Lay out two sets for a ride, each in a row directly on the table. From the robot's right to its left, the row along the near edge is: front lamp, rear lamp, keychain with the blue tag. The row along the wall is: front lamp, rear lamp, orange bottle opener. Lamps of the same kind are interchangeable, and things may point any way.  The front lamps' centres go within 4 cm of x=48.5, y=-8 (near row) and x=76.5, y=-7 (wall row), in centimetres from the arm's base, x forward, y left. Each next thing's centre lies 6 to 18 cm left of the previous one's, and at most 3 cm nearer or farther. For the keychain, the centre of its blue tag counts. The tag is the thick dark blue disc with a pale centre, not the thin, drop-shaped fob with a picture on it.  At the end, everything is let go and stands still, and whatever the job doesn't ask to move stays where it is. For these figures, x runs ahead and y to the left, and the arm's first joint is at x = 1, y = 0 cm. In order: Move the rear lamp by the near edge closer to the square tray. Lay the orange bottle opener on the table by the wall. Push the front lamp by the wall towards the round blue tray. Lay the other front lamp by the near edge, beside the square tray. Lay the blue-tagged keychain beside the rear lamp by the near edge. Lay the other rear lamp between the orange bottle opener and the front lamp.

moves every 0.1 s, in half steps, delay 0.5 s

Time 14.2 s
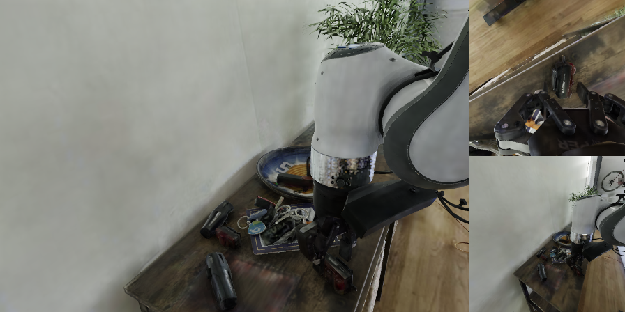C525 R536599348499600502411500455055e601445317

R523470542500446504500
R518472543500444504500
R513474546501444506500
R508474549502444508500
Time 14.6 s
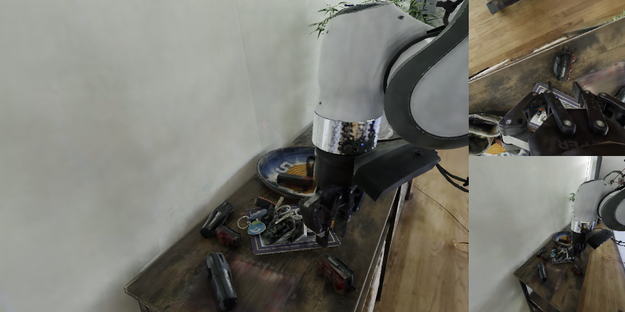C525 R537590353496600503420499440036e608440315

R506476550502448508500
R503480545502454508500
R499484538502460508500
R494488522500472507500
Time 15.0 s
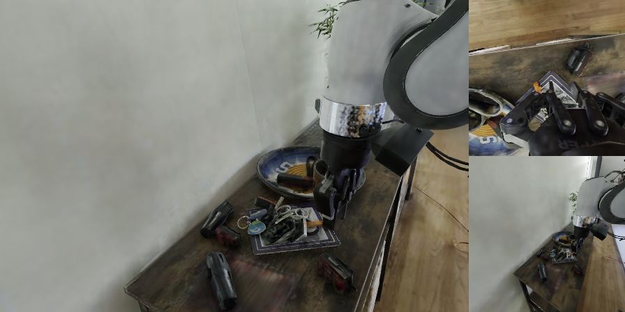C525 R540588360494600503438499421036e611439317

R491490517499476505500
R490492515499478505500
R491494517499478505500
R492494518499478505500
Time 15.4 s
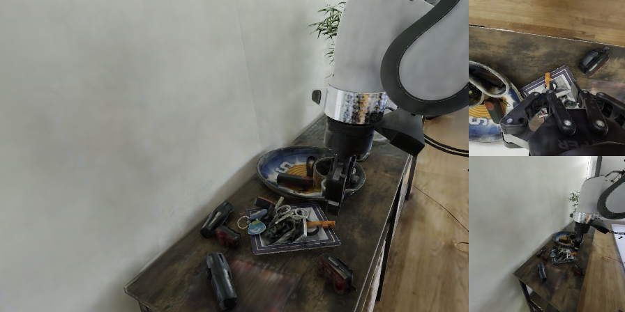C525 R542586368491600504458500409036e614439320

R493496520499478505500
R491496520499480505500
R490496515499486505500
R489496509497490507500
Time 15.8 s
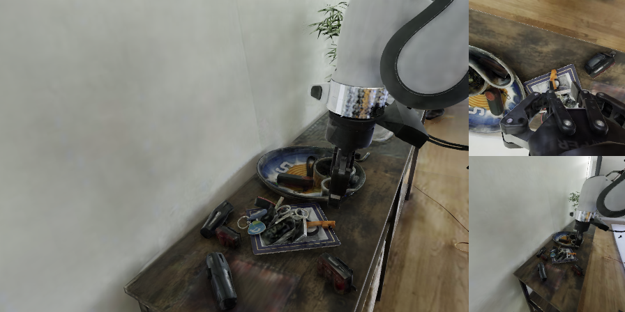C525 R543585370490599505467501405036e616439321

R489496504497494507500
R489496502496494505500
R489496502498496504500
R489496502498496504500
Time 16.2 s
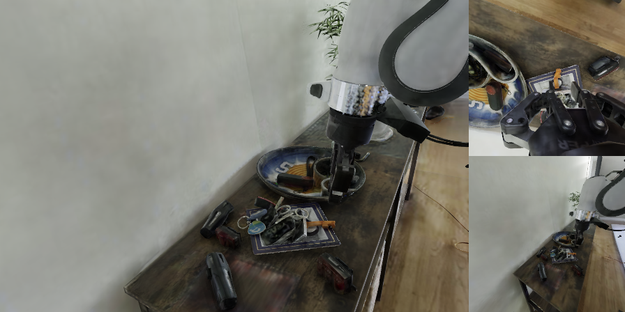C525 R543585373489599505475502403036e617439322

R491496501
R494498501
hold
hold
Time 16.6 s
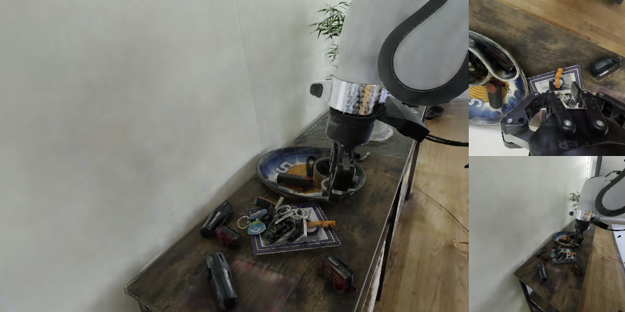C525 R543585373488599504476501403036e617440323

hold
hold
hold
hold
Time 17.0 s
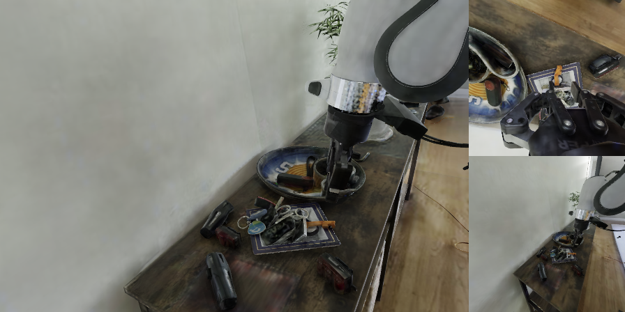C525 R542584373486599503478500403036e617440323

R500520500500506500500
R498540501500512500500
R497556502500514500500
R493566504500514500500
R491562505502510499500
R490556506503508498500
R491546508503506498500
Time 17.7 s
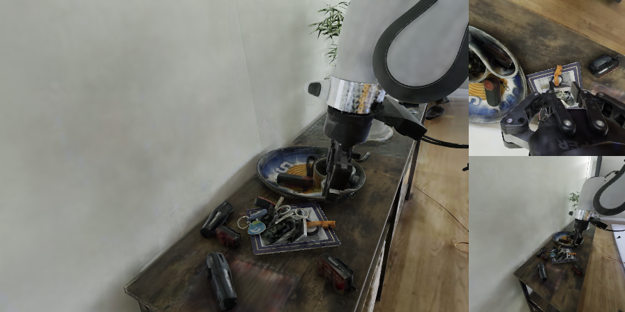C525 R542585373486599503477500403036e616441324

R492538510503504498500
R493532509
R496526509
R498524508505502497500
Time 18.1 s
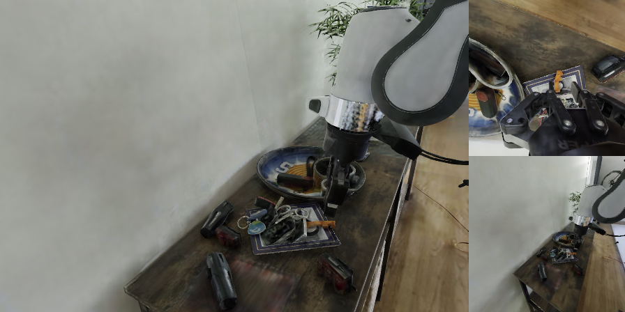C525 R541594373486599502473498404036e613445328

R497520507505502497500
R499514505505502497500
R499510505
R501506506
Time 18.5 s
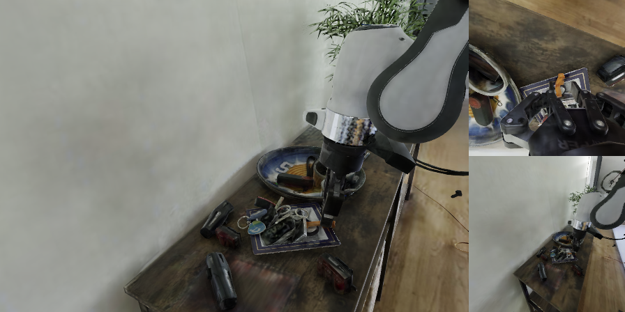C525 R540599373486599502472498404036e610448331

R501504506503504498500
R503502505503504498500
R502502503
R502504503503502498464
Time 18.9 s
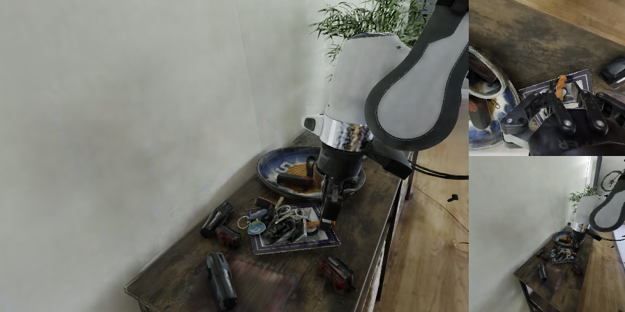C525 R540601373486599502472498404036e609450332

R501502502503502498464
R500502500502502499468
R501502497500502500479
R502502496500500500485
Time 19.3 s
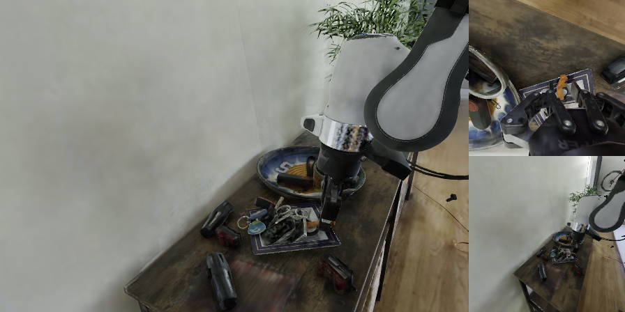C525 R540601374486599503472499404036e609450332

R503500498500500500485
R503500498500500500485
hold
hold
